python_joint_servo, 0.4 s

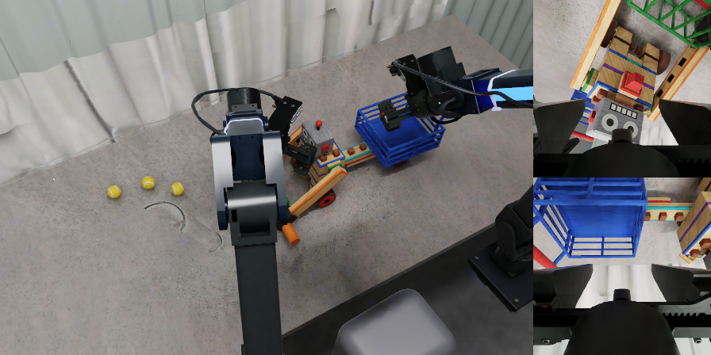R joints -4 84 42 -7 0 1, 367 -282 205, 63 -4 -78, 8 100 2, 79. L joints -25 123 86 -25 34 31, 399 -42 176, 7 -67 -74, 91 34 -22, 83. Camera -169 354 1037, 51 -29 -81, -51 -86 -1
right.servo_j([-0.064, 1.462, 0.726, -0.131, 0.004, 0.017])
right.gripper.move(0.079)
left.servo_j([-0.431, 2.144, 1.499, -0.442, 0.594, 0.546])
left.gripper.move(0.083)

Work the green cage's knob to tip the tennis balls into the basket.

right.servo_j([0.152, 1.472, 0.721, -0.130, 0.172, 0.194])
left.servo_j([-0.431, 2.069, 1.209, -0.116, 0.524, 0.194])
left.gripper.move(0.038)
